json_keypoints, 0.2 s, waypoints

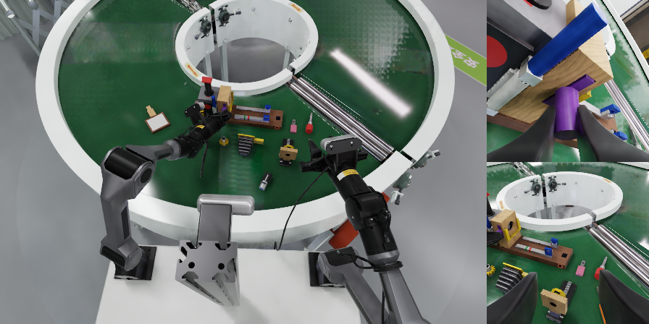R 254 -227 292, 90 23 -36, 26 -97 2, 49. L 489 50 89, 83 -44 -34, -8 -70 71, 18. Camera -145 -39 921, 47 1 -88, 4 -100 1
{"right": {"points": [145.1, -254.2, 334.9, 244.8, -193.2, 291.0, 262.4, -259.8, 292.5]}, "left": {"points": [388.9, 102.0, 129.2, 487.5, 36.3, 102.1, 490.5, 62.7, 75.4]}}

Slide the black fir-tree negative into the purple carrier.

{"right": {"points": [145.1, -254.2, 334.9, 244.7, -192.9, 291.0, 262.5, -260.1, 292.5]}, "left": {"points": [387.9, 102.0, 128.6, 485.4, 28.0, 109.9, 490.4, 71.1, 66.4]}}
